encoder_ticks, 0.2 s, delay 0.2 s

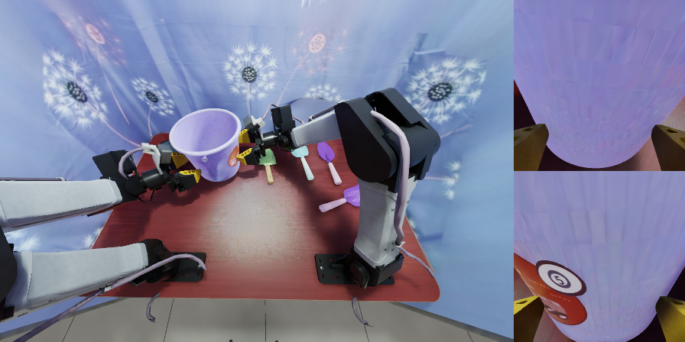R joints 24 126 74 15 -76 -28, 357 77 98, -22 97 -14, 97 20 -16, 87. L joints 27 83 22 12 74 37, 285 225 100, 60 -77 -22, -76 -63 16, 82. Camera 26 5 496, 51 1 -86, 1 -100 -1
2320,3487,2886,2217,1185,1731,87,2351,2989,2299,2185,2888,2472,82

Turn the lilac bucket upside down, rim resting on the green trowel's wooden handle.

2329,3333,2856,2061,1152,1889,86,2289,2898,2412,1957,2985,2314,81
